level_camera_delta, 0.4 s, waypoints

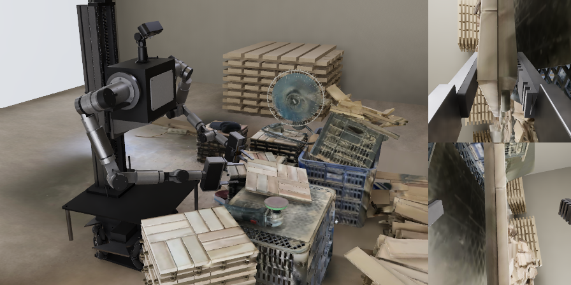R 113 828 1848, 91 13 40, 20 -97 -14, 92. L 184 832 2005, 58 20 -79, -18 98 11, 23. Camera 918, 0 34 94, 100 0 0

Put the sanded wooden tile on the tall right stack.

R504502503496497497500 L500500500500500500477
